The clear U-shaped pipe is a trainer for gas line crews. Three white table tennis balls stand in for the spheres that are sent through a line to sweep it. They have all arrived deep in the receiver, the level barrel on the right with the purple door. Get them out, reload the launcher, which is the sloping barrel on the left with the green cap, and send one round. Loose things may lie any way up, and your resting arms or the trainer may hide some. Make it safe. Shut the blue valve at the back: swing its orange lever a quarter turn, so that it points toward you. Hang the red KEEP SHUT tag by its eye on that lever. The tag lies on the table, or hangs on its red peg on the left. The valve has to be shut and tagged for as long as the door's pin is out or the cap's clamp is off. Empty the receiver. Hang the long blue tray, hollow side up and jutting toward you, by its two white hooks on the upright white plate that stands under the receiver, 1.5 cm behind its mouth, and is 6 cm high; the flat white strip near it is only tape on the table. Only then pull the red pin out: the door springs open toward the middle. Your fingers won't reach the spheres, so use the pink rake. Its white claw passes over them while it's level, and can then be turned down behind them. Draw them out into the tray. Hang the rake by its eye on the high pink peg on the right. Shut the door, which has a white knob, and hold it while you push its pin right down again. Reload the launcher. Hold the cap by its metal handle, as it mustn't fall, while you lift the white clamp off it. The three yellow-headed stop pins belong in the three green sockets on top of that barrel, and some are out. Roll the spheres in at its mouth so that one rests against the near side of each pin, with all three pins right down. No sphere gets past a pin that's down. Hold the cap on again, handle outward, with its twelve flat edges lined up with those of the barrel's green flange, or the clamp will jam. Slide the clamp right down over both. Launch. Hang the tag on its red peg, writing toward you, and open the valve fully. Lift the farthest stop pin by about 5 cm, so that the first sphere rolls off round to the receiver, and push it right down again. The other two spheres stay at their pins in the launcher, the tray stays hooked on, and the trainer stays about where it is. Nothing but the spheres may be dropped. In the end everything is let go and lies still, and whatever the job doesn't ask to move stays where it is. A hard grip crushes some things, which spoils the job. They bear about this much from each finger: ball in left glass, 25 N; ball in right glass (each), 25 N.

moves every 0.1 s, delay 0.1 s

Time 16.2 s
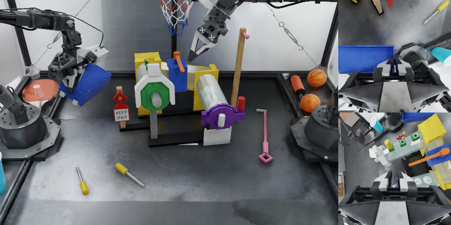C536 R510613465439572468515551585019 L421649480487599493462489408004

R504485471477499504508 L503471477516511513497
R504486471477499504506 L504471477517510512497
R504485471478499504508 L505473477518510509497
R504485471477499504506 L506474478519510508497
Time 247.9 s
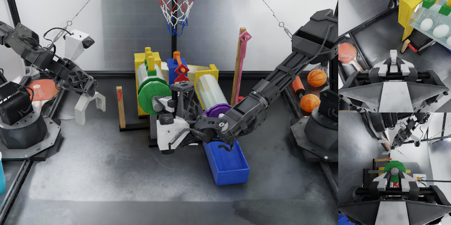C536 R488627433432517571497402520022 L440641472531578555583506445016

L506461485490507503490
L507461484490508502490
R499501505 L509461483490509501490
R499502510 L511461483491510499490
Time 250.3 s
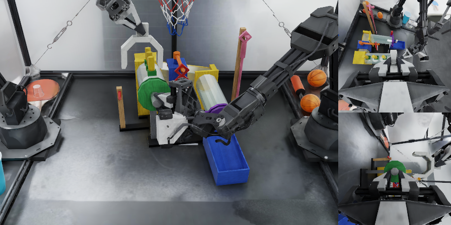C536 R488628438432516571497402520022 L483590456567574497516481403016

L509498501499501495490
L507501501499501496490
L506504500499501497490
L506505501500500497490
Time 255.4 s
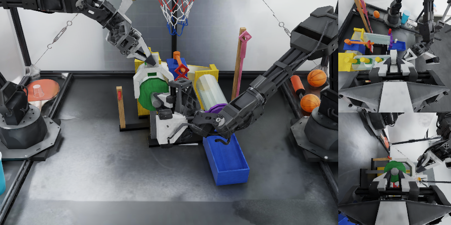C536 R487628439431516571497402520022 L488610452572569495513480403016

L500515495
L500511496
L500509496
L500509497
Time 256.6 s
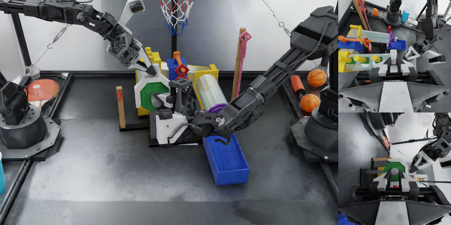C536 R487628439431516571497402520022 L489616451572569495513480403016

L500503499
L500503499
L500503500
L500503500
L500503500
L500503499
L500503499
L500503500
L500503500
L500503500
L500503499
L500503499
L500503500
L500503500
L500503500
L500503499
L500503499
R500500500500500500525 L500503500500500500525
R500499500500500500525 L500503500500500500525
R500500497500499500516 L500502500500500500520
R501501490
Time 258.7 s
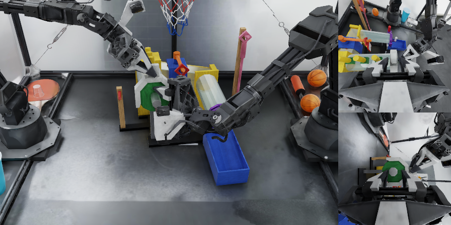C536 R487628443433516573498402520045 L489616451573569495513479403039

R501501487500497499500
R501500487500497499500
R502500487
R509499480 L493494500
R516497472 L485487501
R525494470496498500500 L480475505498497502500
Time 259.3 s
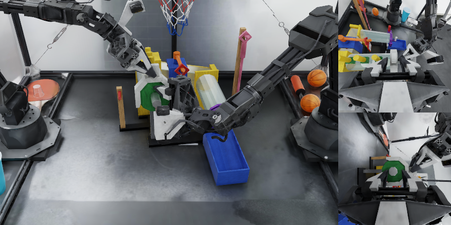C536 R488628442434516573498402519045 L487615451572569495513480403040

R531492473491499499500 L479466508496495504500
R529492479490500499500 L484464508496495503500
R529492490486502499494 L493461516494490504508
R530494498482503499494 L500461521491486507508
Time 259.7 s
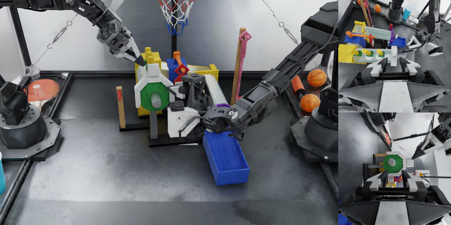C536 R497625438435523573497404528044 L481607453568573496518477404041

R531494502479503499492 L506466525490483509509
R530495504478503499495 L510472526490483510505
R530496505477504498494 L514481526490483510507
R529496506477504498500 L515486525490483510505
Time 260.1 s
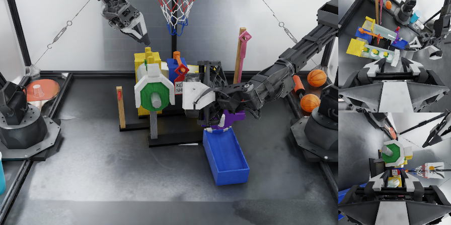C536 R508622443441543568500416554035 L484597461558582499542469415053

R529497506478504497494 L517493524491482510507
R529497505478504497495 L518497524492482510505
R529498504478503497493 L518502522492482510507
R528497504478503497495 L518505522492482509505
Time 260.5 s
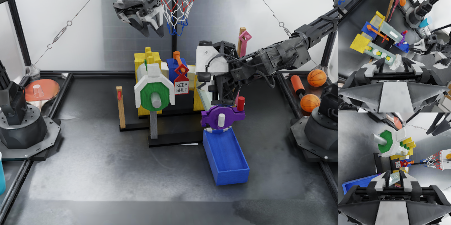C536 R517619448447559560505431572028 L490598468547588501562468428060

R527497504479503497494 L518508520493482509507
R527498504479503497500 L518511518494482509505
R527498504478503497500 L517515516494481509505
R526498503478503497500 L516516515495481509500
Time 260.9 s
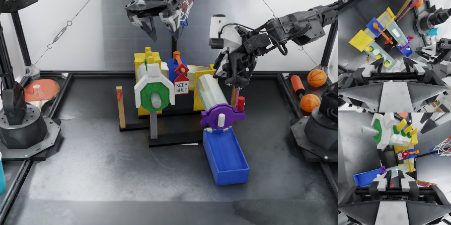C536 R527615454452574547511452587021 L497603474535594502580472447068

R526498503478502497500 L514518514495481509500
R525499502478502497500 L513520512495481509500
R524498503478502497500 L512522511496480509500
R524499503478503497500 L511523509497480509500
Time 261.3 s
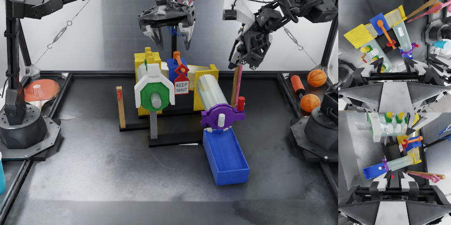C536 R538612459455585529518477596021 L503613477521598502593480469070

R520500501480502497500 L509524506497480509500
R516501499483501497500 L508524504497481508500
R507503494489498497500 L506524502498482508500
R500504491495497498500 L504521500499485507500
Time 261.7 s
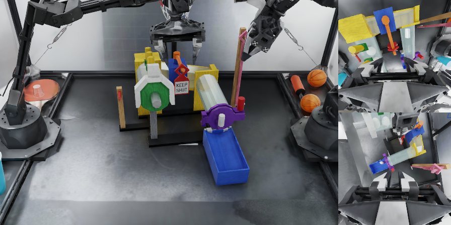C536 R546610464457589513525497597021 L507626479508600501599492494070

R495506489498495498500 L502516499499488505500
R494506489499495498500 L501506500500492502500
R494507490499496498500 L500503500500495500500
R494506490499496498500 L499503501500497500500
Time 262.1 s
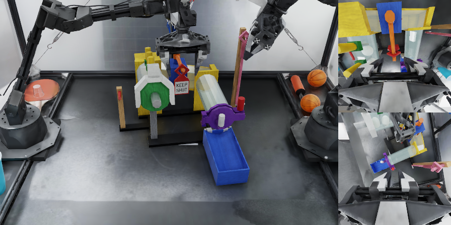C536 R547610464457590511525500597021 L508634479501600500600499508070

R494507490499495498500 L498505501
R494506490499495498500 L497505501500498501500
R494506490499496498500 L497504501500497501500
R494506490499496498500 L497503500
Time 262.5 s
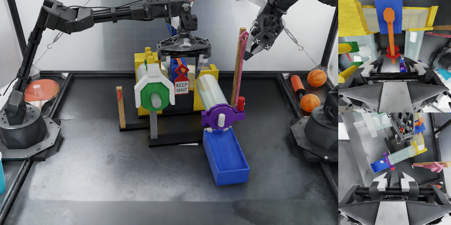C536 R547610464458590511525500597021 L508637479501600500600499509070

R494506490499496498500 L497503501500498501500
R494506490499496498500 L496503501
R494506490499496498500 L496501501
R494506490499496498500 L496497501
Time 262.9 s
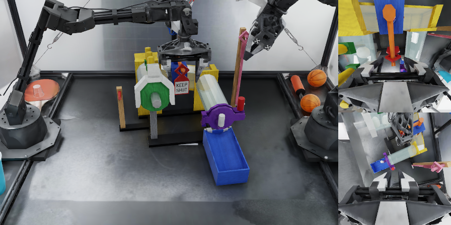C536 R547610464458590511525500597021 L508640479499600500600501510070

R494506490499496498500 L497495501
R495505492499496498500 L497494501
R496503495499497499500 L497494501
R497501497 L497493501
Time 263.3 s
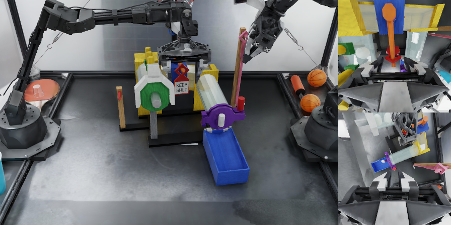C536 R546611462459591509522500597021 L508641479499600500599501510070

R498501499 L497493501
R498500499 L497493501
R498500499 L497494501
L498494501
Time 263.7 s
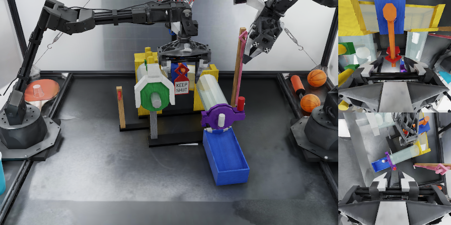C536 R546611462459591509522501598021 L508641479499600500599501511070

L498495501
L498495501
L498495501
L499494502
L499494502
L499494502
L499494502
L499494502
L499499506501498499500
L499503510
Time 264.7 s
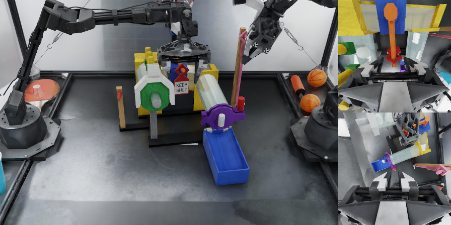C536 R546612462459591509521500598021 L508641479498600500599502511070

L499504512501499498500
L499502510
L499500509
L498500507
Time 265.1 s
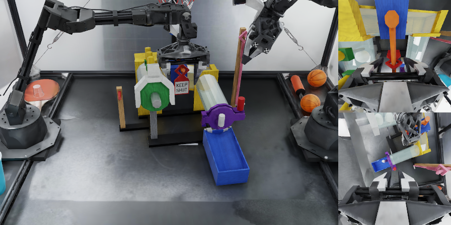C536 R546612462459591509521500598021 L508644482499600500599501513070

L498501507
L498500508
L499498506
L500496504
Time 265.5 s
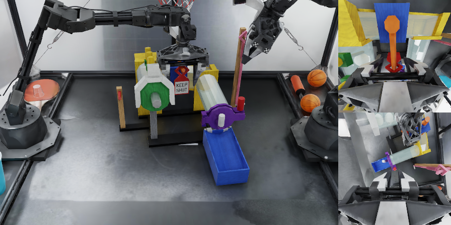C536 R546612462459591508521501598021 L507646484499600500599501513070

L499497502
L499498500
L500498500
L500496500
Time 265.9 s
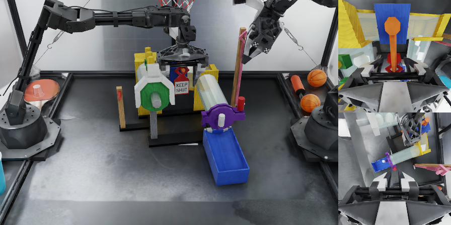C536 R546612462459591508521501598021 L507647484499600500599501513070

L499495501500501499460
L499495501500501499460
L500495500500501499460
L500495500500501499460
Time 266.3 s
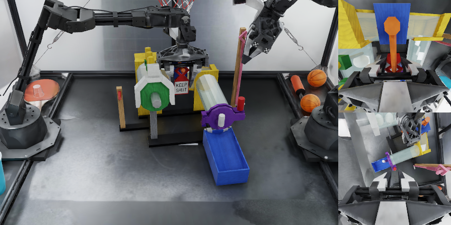C536 R546612462459591508521501598021 L507647484499600500599501512046

L500495500500501499460
L500495501500500499460
L500495501
L500495501
L500495501
L500494501
L500495501
L500495501
